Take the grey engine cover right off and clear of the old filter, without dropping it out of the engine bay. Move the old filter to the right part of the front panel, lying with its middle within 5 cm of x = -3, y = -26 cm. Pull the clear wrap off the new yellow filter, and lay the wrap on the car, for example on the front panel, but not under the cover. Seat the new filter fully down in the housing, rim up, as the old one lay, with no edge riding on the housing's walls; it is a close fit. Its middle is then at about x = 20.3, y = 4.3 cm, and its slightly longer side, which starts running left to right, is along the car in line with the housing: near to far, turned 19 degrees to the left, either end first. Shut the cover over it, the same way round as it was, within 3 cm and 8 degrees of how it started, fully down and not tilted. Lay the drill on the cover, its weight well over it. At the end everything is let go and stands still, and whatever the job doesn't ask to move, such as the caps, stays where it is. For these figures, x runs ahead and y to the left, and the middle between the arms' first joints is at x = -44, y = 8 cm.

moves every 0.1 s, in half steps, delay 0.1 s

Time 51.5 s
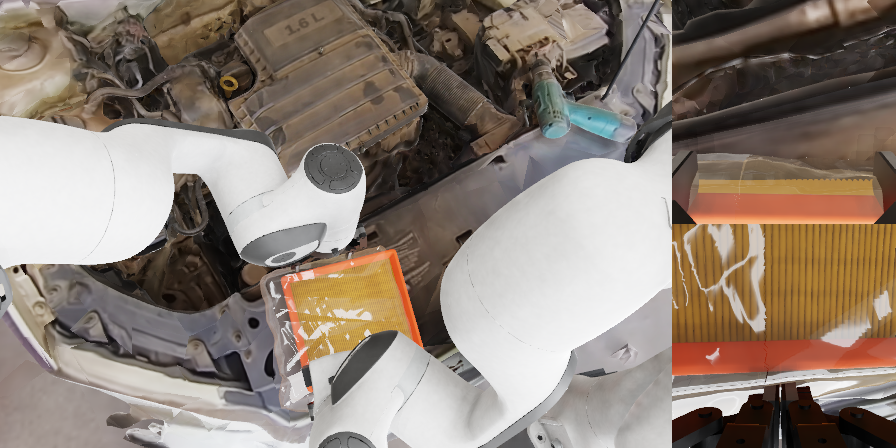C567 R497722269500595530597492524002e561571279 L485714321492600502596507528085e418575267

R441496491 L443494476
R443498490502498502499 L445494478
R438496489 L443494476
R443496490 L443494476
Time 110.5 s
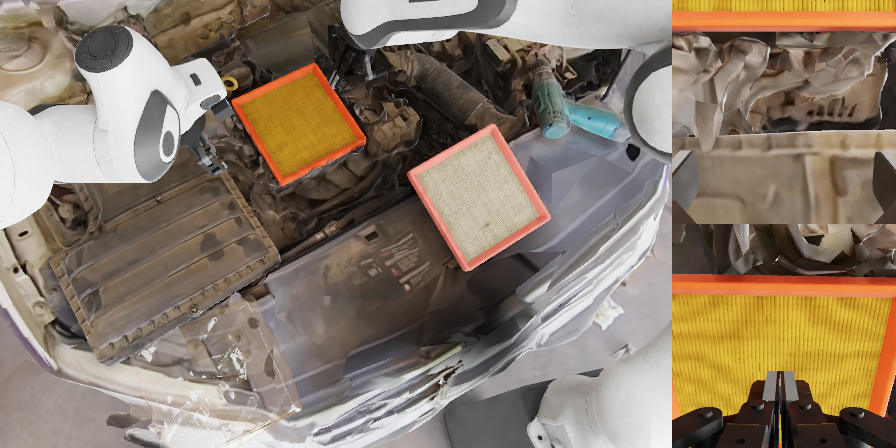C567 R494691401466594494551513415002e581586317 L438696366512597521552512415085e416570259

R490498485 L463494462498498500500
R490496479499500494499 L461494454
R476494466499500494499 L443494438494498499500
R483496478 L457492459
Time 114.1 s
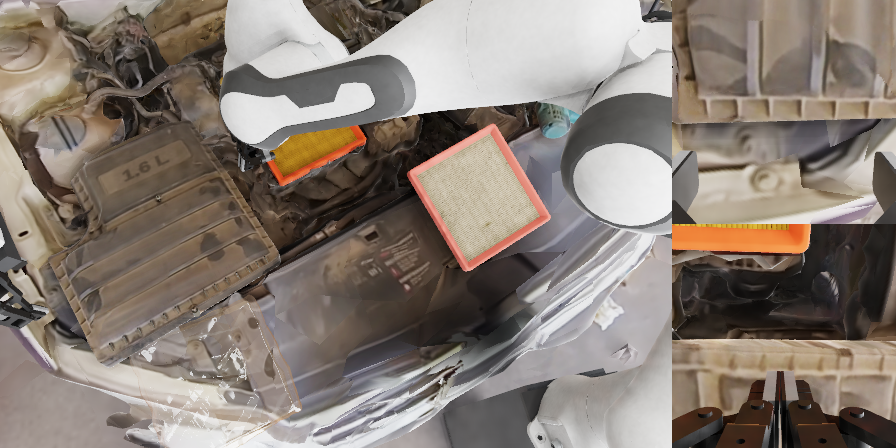C567 R457692360479596485556500417002e562586308 L380691303514599510556500417085e405560208

R505502509 L499502494
R505502509 L500502496
R505502509 L500502496
R505504509 L500502496
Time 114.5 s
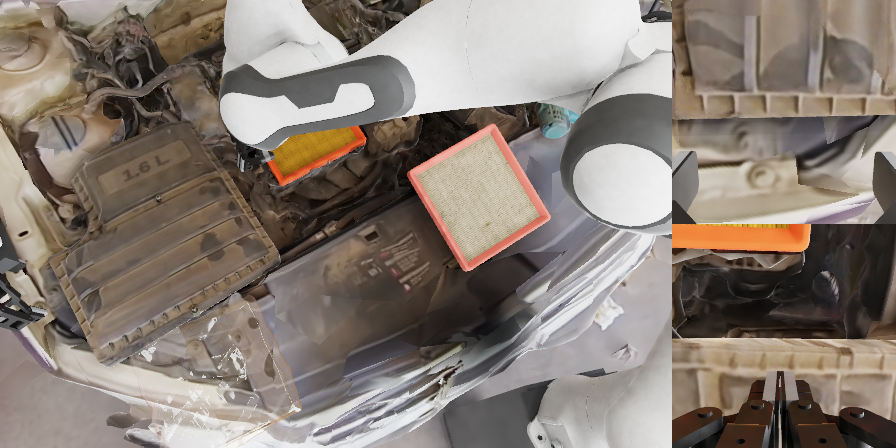C567 R457692361479597486556500417002e562586308 L380691302515599509556500417085e405560208

R505504506
hold
hold
hold
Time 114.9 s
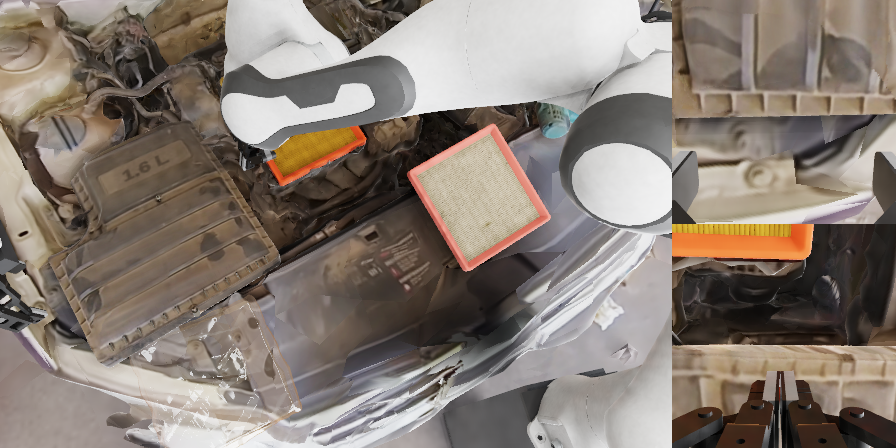C567 R458692361479597485556499417002e561588309 L380691302515599509556499417085e405560211

hold
R496524504496498498499 L498520502496500500500
R493548507494498499499 L498540502
R491572505 L496564504
R494570501 L501568506
R498536496 L502544502
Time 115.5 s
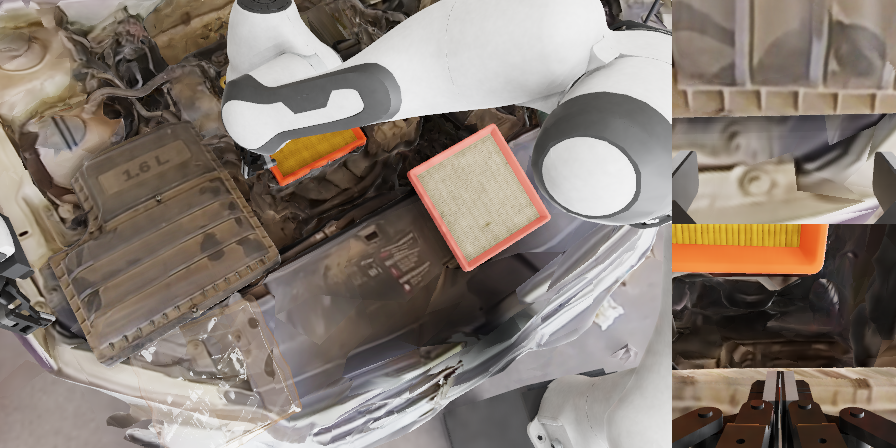C567 R457705361480596483556497417002e559593312 L379703302514599507556498417085e403559220

R498528498 L502536504
R498530500 L500532504
R498532498 L500532502
R494524497 L500526504
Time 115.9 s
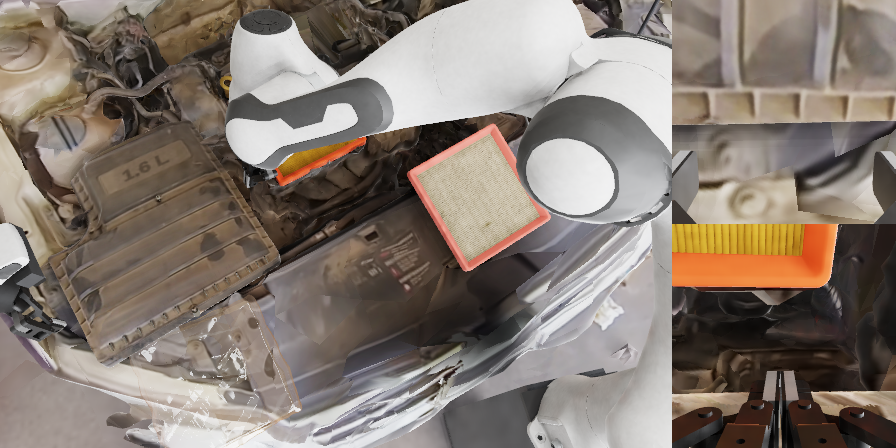C567 R456711361480596483556497417002e557595314 L379709302514599507556498417085e402560228

R496512498 L505514507
R496510498 L505516506
R494512497 L507514507
R489502495 L509504511
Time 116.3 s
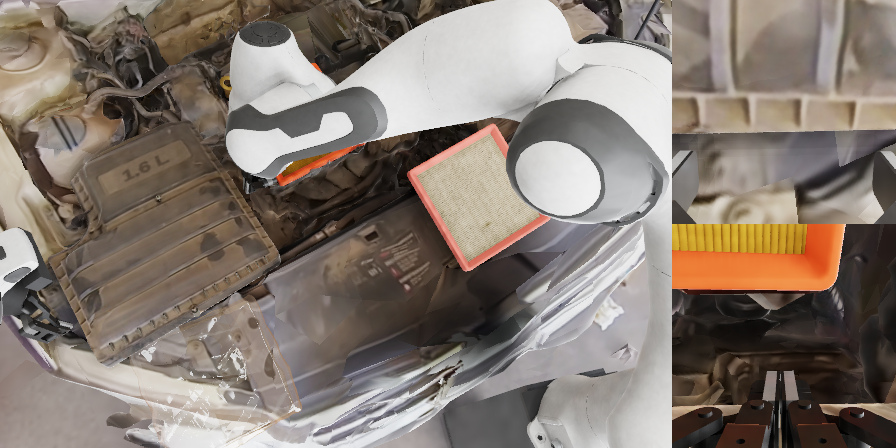C567 R455713360480596483556497417002e556597314 L381711303514599507556498417085e401560232

R487498493 L511502511
R487498491 L513502511
R489500493 L513504511
R487500491 L515502512
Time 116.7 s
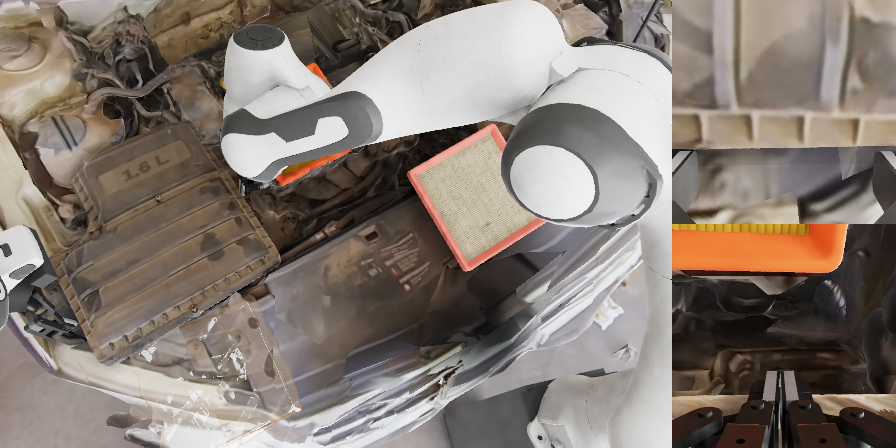C567 R454713359480597483556497417002e555597314 L381711303514599507557498418085e402561233

R483500488 L520502514
R480500486 L524500515
R480500486 L522500514
R480500486 L522500514
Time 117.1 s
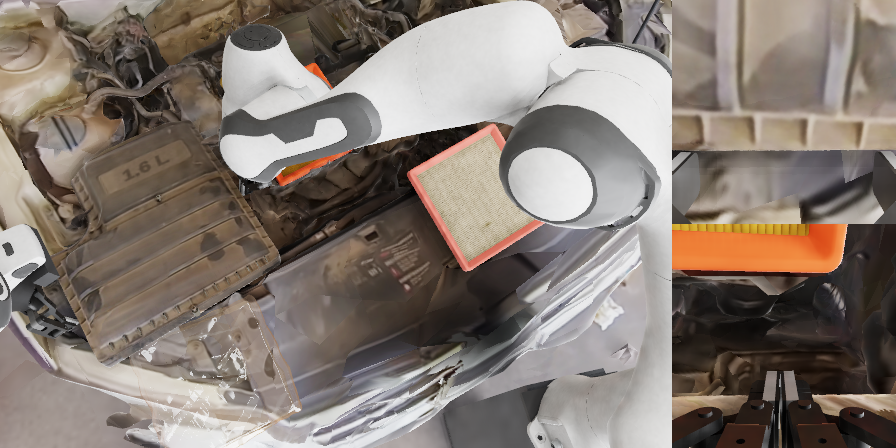C567 R454713359481597484556497417002e555597313 L381712304514599507557498418085e402561234

R480500486 L522500514
R480500486 L521498512
R480500486 L521498512
R480500486 L521498512
R480500486 L521498512
R480500486 L521498512
R480500486 L521498512
R480500486 L521498512
R480500486 L521498512498502498500
R480500486 L521498512
R480496486 L521494512
R480490484 L521490512
R480478484 L521478512
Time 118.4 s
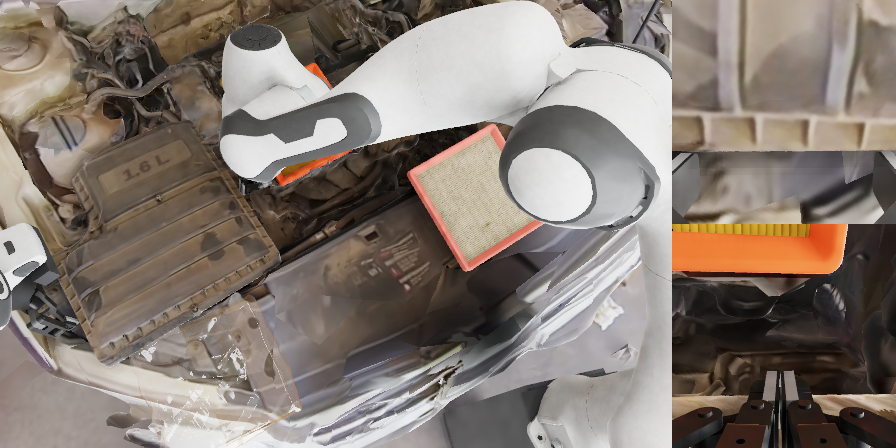C567 R454713360482597484556497417002e555597313 L382711304514599506558497418085e402560232

R478466484 L521466512
R478438484 L519442512
R476420483 L519428510
R478442480497500506499 L517448508
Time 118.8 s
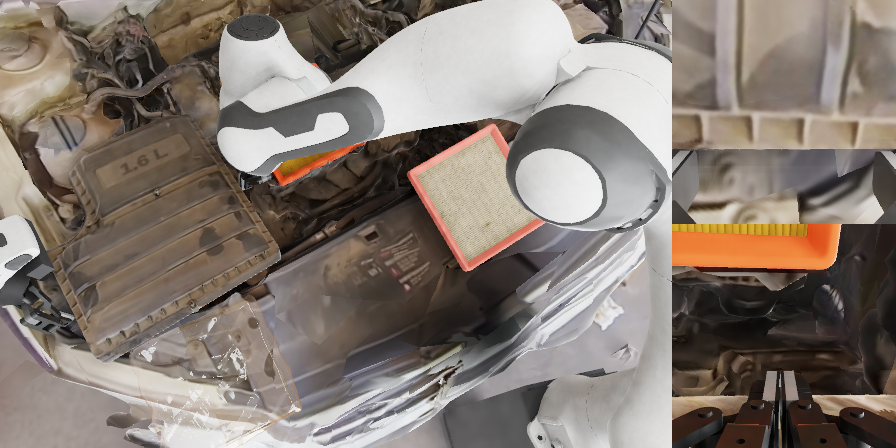C567 R454703360482597485556497417002e556594312 L382701304514599507558497418085e402560225

R478474480497500506499 L517480508
R478502480497500506499 L519506510
R476496485497500506499 L517502512
R476484487 L518494514
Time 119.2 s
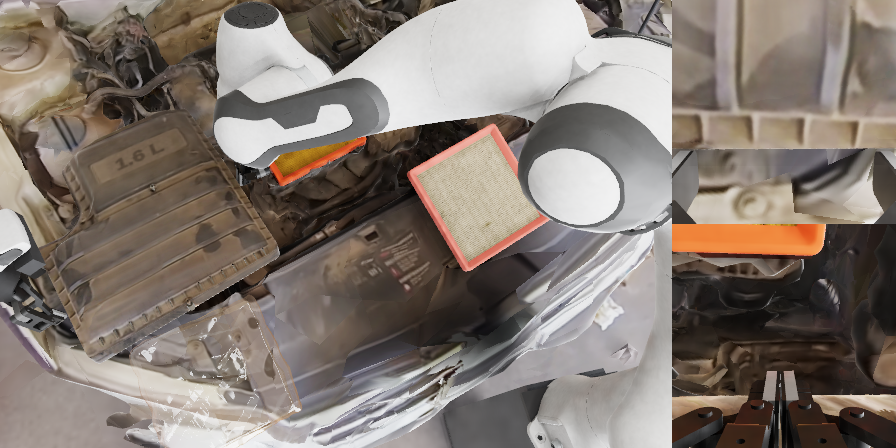C567 R454703360482597484556497417002e557593311 L382701304514599506557497418085e403559220

R478484484 L517494512
R478488482 L517494512
R478488482 L517494512
R478488482 L517494512
R482472484503500506499 L524484517508502499500
R486456487507500507499 L531474525512502501500
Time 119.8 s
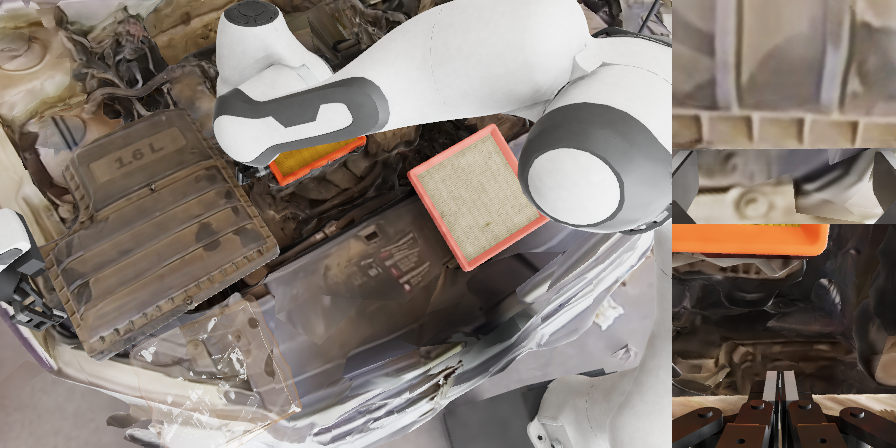C567 R454703360482597485556497417002e558591310 L382700304514599506558497418085e403559219

R502440502513502509499 L549466541516504502500
R515438508513502509499 L562466553516504502500
R509456505509500509499 L558474550514504502500
R507474509503500508499 L558484552508504499500
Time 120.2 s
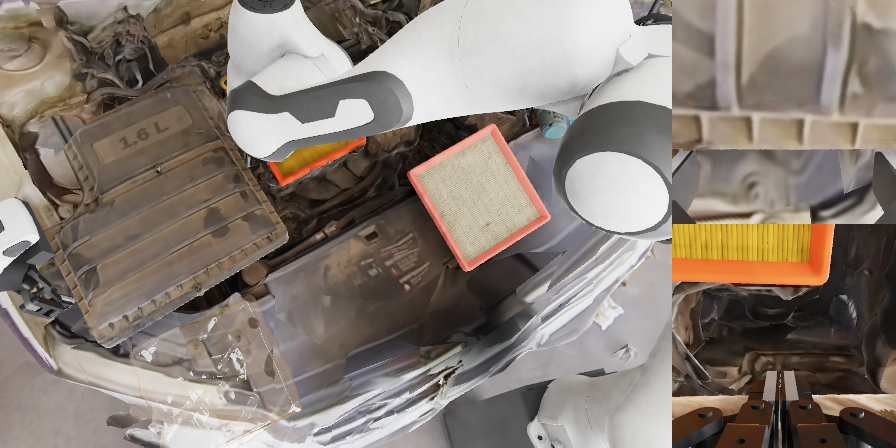C567 R461693366480598495555507417002e562585307 L388695311511598516556507418085e404559217

R506486519501500506499 L559488560506504499500
R520486534501500506499 L571490576506504499500
R506484519499500506499 L559492558
R503484510499498506499 L556494548
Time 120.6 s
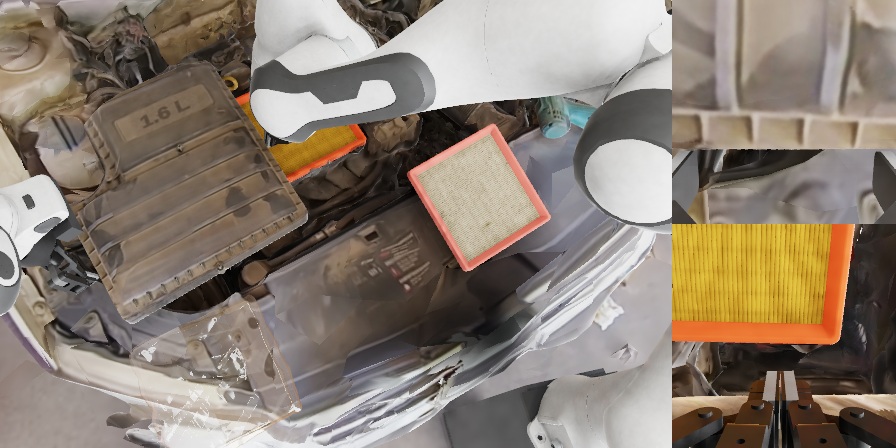C567 R470692375480598497554508416002e566583307 L396695320511598518556509417085e405559223

R508486513499498506499 L558492554
R524486534499500506499 L579492572
R510488519499498506499 L565494557
R503490512499498506499 L556494550
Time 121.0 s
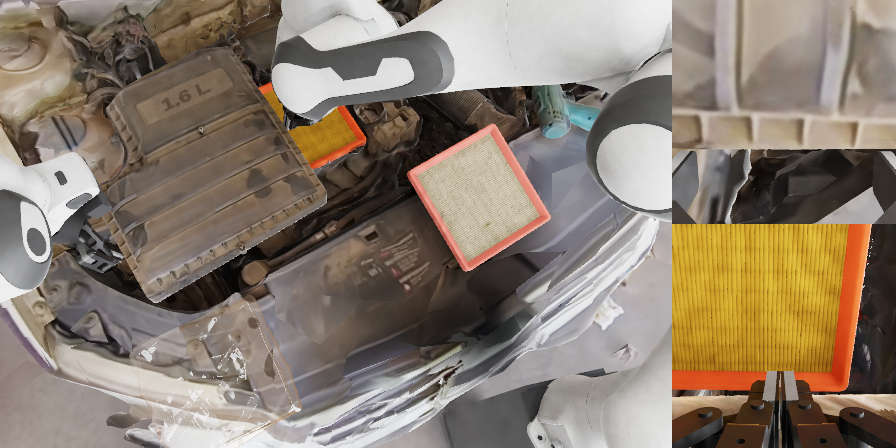C567 R478691383479598498554509416002e570583309 L405695329511598517556509417085e407560231

R504490516499498506499 L558490554506502499500
R526490533497498506499 L581490571506502499500
R512490519497498506499 L567494555
R501492512497498506499 L556494548
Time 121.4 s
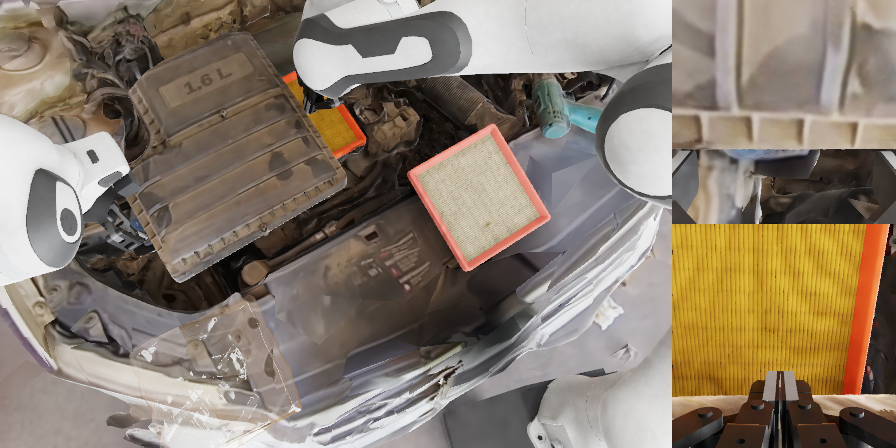C567 R487691391479598498554510416002e572583311 L413695337511598519556509417085e409561237

R504492516 L556492552
R524492534 L581490571
R512494521496498504499 L569492557
R502492514496498504499 L558494550
